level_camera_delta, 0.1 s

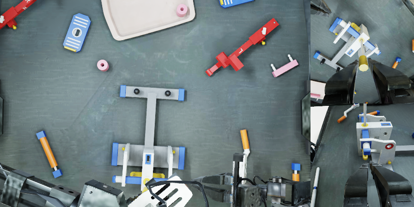R 104 775 -153, -94 34 6, 7 1 100, 0. L -6 660 -149, 0 100 2, -77 1 -64, 15. Camera 871, 2 100 3, 100 -2 0

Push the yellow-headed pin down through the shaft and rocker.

R500500500500500500500 L499503500500500499485
